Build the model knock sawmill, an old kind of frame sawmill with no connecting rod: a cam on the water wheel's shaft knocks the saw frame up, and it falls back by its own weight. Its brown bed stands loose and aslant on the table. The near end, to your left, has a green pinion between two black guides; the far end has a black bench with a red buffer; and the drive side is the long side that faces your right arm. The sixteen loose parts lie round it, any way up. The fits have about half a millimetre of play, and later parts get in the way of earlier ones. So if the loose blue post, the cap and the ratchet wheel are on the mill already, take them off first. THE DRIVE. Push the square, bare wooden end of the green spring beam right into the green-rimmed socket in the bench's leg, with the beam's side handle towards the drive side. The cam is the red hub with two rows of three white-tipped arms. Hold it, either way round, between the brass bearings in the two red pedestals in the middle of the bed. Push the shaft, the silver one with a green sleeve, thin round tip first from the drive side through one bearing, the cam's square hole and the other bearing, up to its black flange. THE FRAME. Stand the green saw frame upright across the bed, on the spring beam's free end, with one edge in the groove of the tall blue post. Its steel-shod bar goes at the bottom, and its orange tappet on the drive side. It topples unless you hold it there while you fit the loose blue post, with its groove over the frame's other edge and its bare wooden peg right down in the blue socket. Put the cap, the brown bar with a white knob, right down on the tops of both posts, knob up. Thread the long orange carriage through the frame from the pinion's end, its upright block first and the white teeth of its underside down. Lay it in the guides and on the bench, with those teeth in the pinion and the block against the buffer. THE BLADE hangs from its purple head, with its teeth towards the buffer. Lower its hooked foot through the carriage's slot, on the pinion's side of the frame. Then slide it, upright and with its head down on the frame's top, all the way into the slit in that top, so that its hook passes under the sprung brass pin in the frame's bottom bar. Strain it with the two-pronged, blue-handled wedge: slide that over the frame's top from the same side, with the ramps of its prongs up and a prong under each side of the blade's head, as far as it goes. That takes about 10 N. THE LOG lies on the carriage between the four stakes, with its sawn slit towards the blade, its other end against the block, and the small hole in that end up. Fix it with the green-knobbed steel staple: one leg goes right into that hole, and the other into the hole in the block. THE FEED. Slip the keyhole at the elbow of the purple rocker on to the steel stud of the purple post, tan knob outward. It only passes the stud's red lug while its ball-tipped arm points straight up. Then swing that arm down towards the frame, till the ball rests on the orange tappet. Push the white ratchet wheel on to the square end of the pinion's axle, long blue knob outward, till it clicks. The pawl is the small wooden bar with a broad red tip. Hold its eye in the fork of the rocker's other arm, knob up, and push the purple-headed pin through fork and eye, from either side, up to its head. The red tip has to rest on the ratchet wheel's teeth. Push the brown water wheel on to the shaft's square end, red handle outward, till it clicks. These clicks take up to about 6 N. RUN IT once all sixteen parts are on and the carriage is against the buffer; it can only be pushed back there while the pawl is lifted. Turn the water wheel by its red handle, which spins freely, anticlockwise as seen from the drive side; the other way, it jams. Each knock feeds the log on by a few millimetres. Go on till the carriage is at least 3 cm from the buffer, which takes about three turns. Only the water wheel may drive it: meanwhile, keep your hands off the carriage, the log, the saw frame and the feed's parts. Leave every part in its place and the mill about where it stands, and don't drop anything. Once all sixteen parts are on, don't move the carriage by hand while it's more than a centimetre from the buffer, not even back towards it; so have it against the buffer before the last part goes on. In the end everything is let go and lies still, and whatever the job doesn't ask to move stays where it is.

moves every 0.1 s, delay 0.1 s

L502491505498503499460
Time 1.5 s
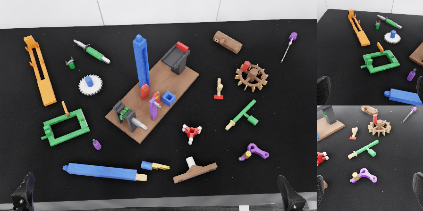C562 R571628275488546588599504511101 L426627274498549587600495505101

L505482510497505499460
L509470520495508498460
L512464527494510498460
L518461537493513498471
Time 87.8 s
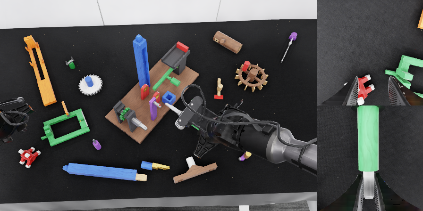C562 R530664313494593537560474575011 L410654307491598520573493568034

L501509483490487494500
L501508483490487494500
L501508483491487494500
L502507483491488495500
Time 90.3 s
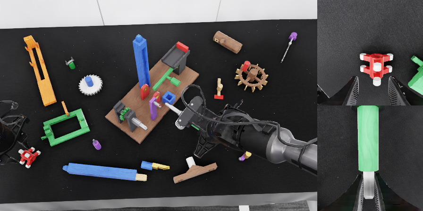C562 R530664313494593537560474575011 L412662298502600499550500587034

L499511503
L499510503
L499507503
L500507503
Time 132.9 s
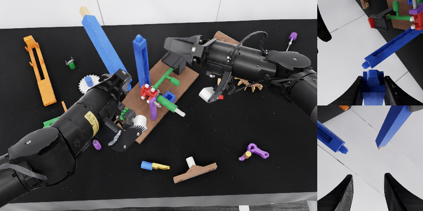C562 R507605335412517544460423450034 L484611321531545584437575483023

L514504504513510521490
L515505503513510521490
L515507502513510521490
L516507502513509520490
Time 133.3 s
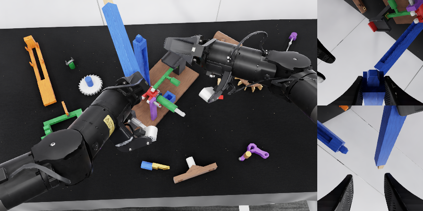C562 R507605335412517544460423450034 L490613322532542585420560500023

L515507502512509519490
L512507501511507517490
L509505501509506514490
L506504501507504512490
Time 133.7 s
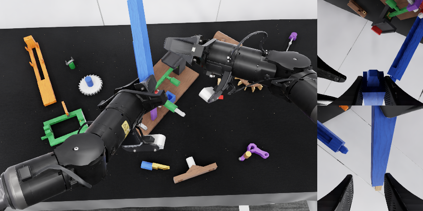C562 R507605335412517544460423450034 L496615322534538586412545515023

L504504501507503511490
L504504501507503510490
L502502501505502507490
L501502501505502507490
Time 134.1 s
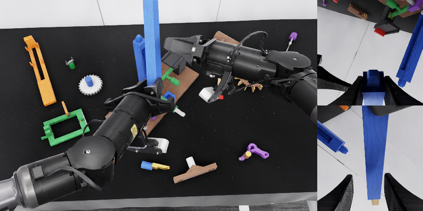C562 R507605335412517544460423450034 L499616322535537586409536521023

L502503500505502508490
L501502500504502506490
L499502500503501505490
L497500501502500503490
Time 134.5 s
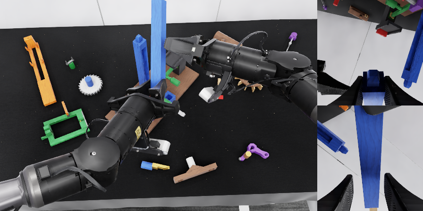C562 R507605335412517544460423450034 L501617322536536586408531525023

L496500501502499502490
L495501501502499502490
L495501501
L496501501
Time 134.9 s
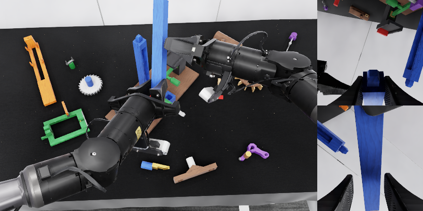C562 R507605335412517544460423450034 L501617322536536586408529526023

L496500501
L496499501
L497500501
L498499500
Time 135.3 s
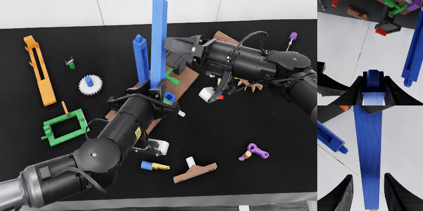C562 R507605335412517544460423450034 L500617322535536587408528526023

hold
hold
hold
R493501502
R487502505501500500500
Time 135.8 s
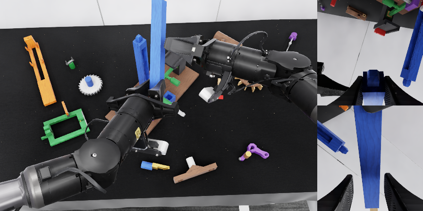C562 R507606335412517544460423450034 L500617322535536587407528525023

R485502506502500500500
R490501505
R492500505
R493500504
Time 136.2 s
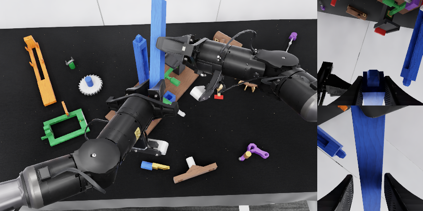C562 R503606337412517544460423450034 L500617322535536587408528525023

R492500504
R492501504
R495500503
R495500504
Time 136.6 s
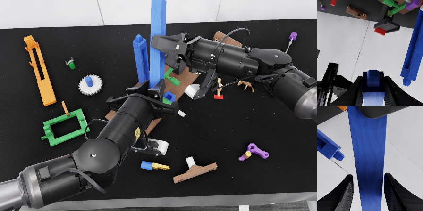C562 R501607338412517544460423450034 L500617322535536587408528525023

R494500504
R495500503
R497500501
hold
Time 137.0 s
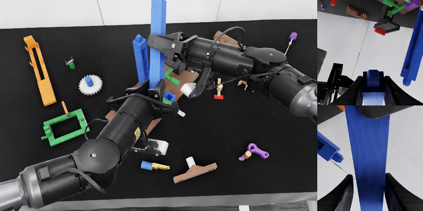C562 R499607339412517544460423450034 L500617322535536587408528525023

hold
hold
R500499500501500499466
R500499500501500499466
R501500500501500500477
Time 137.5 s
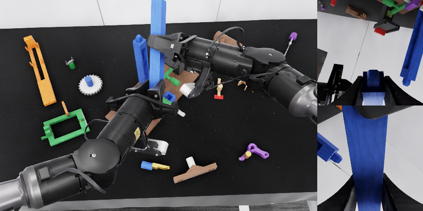C562 R499607339412517544460423449024 L500617322535536587408528525023

R501500501500500500477
R501500500500500499477
hold
L501499500500500500515
L501498499500501500515
L498496493500501500512
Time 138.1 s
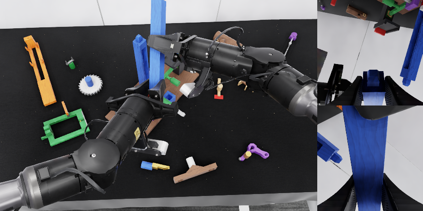C562 R499607339412517544460424449024 L500617322535536587408528525035

L496494487
L491493480
L487495476
L482496472497498500510
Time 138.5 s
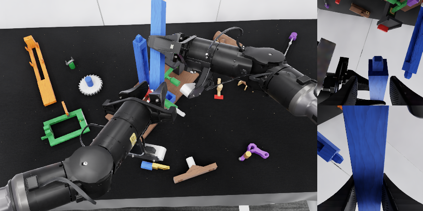C562 R499607339412518544459424449024 L499613318536534587408529527037

L478495469496496498510
L476503483492491495505
L476510497489487492500
L479516508487484489500
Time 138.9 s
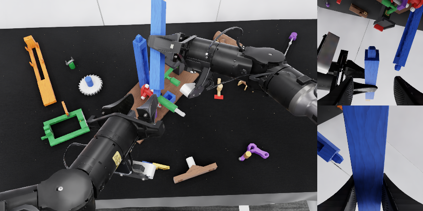C562 R499607339412518544460424449024 L491611310532537587408535519046

L480518513486483487500
L480518516487482486500
L482518517487482486500
L483518517488482486500
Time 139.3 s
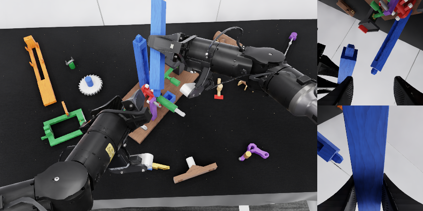C562 R499607339412518544460424449024 L485615314522544587414550497046

L483518517488482486500
L483518516489482486500
L484517515489481485500
L484517514490481485500
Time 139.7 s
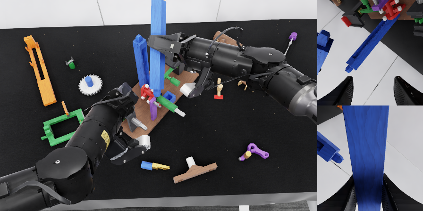C562 R499607339412518544460424449024 L478620318512550586425561475046

L483516513490481485500
L482516512491481485500
L482516511491481485500
L482516509491480485500
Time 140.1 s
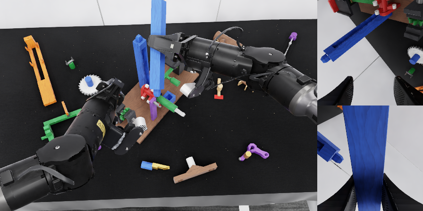C562 R499607339412518544460424449024 L472623322504556583443569456046

L482516509491480485500
L482516508492480485500
L482516507492480485500
L482515506492479485500
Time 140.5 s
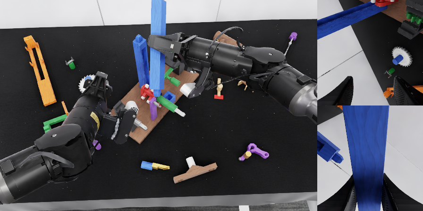C562 R499607339412518544460424449024 L465627324496562578466573441046

L482515505493479485500
L483515504493479485500
L483515503493479485500
L483515503494479485500
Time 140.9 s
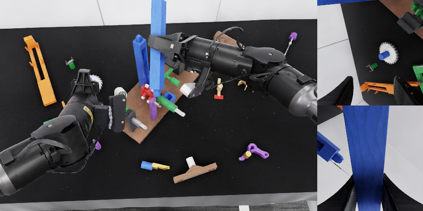C562 R499607339412518544460424449024 L460630325490567574489573432046

L483515503494478485500
L484514502494478486500
L484514502494478486500
L485514501495478486500
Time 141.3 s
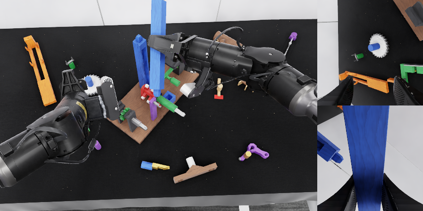C562 R499607339412517544460424449024 L453634325484573566519568429046

L485514501495478486500
L485514500496478486500
L486513500496478486500
L491510500497484490500
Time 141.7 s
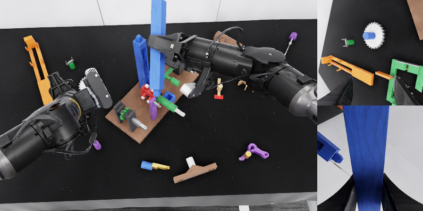C562 R499607339412517544460424449024 L448637324480578560544562435046

L492510500497486491500
L492510500497486491500
L492510500497486491500
L495508500498489494500
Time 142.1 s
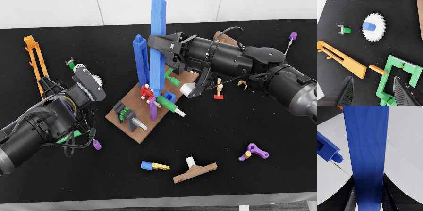C562 R499607339412517544460424449024 L445639324479581555559556441046

L495507500498490494500
L494507500498488493500
L493508500498487492500
L494508500498488493500
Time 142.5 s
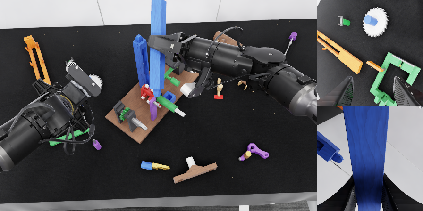C562 R499607339412517544460424449024 L443641323478582552568552448046

L497507501498492495500
L499505501498495497500
L500504501499497498500
L500504501
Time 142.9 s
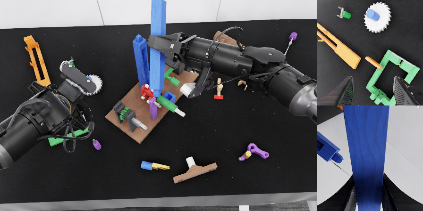C562 R499607339412517544460424449024 L442641323477583550572549451046

L500504501
L501504501
L501503501
hold
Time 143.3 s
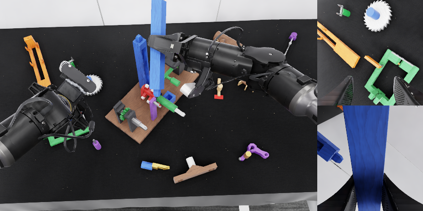C562 R499607339412517544460424449024 L442642323477584549573548452046

hold
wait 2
L497502500499494496500
L492505499499487493500
L490506498498481490500
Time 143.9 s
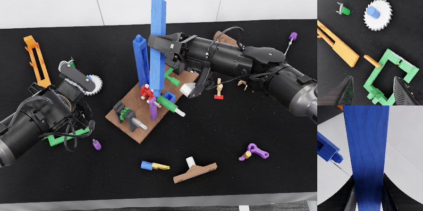C562 R499607339412517544460424449024 L441643323477585548576546455046

L489507496498479489500
L488507495498478489500
L487507495498478490500
L487507494497478490500
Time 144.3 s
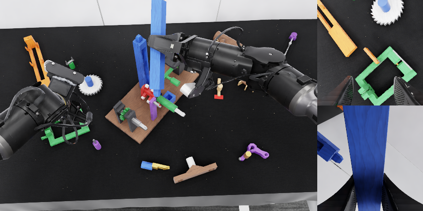C562 R499607339412517544460424449024 L438645322478588541591534477046

L488506494497478490500
L489506494497478490500
L489506494498477491500
L489506493498477491500
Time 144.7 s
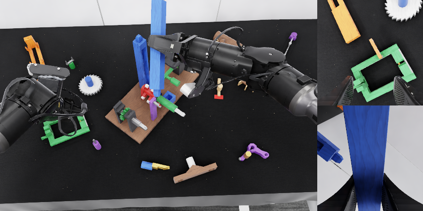C562 R499607339412517544460424449024 L435648320479592534597522500046

L490506493498477491500
L490506493497478491500
L491506493497478491500
L491505493497478491500
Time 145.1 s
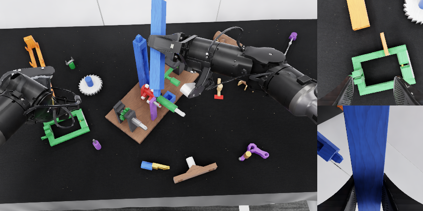C562 R499607339412517544460424449024 L432650319481594529596511525046

L491505493497477491500
L492505494498477492500
L493505494498478492500
L493504493497478492500
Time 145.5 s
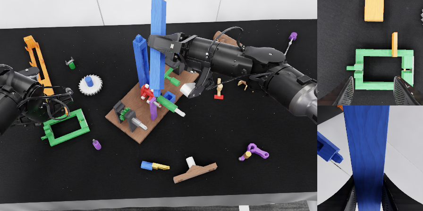C562 R499607339412517544460424449024 L430651318484596524587502549046

L493504493497478491500
L493503493497477491500
L494503494497477492500
L494503494497478492500
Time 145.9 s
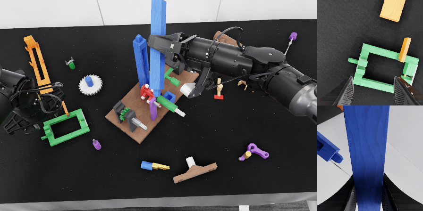C562 R499607339412517544460424449024 L427652317489598519571495570046

L495502494497478492500
L495502494497478492500
L495501494497477492500
L495500494497477492500
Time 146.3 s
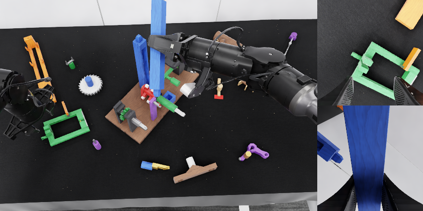C562 R499607339412517544460424449024 L426653316493599515550490586046

L495500494496478492500
L496499494496478492500
L496499494496478492500
L496498494496478492500
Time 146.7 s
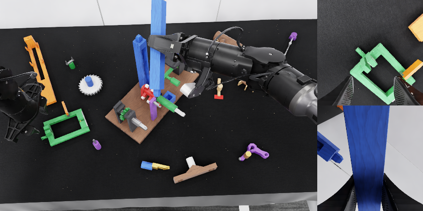C562 R499607339412517544460424449024 L424653316499599513524488596046

L496497495496478492500
L497497495496478492500
L497496495496478492500
L497497495496478492500
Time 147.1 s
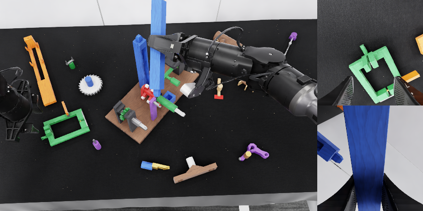C562 R499607339412517544460424449024 L422651315504599511497489599046

L497497495496478491500
L498498496496478491500
L498499497496479491500
L500506498496482492500
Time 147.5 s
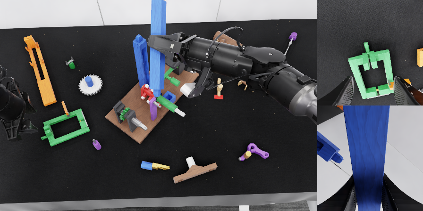C562 R499607339412517544460424449024 L421651316511599512471492595046

L502511498496485494500
L503511498497490496500
L503512497497495497500
L502512498
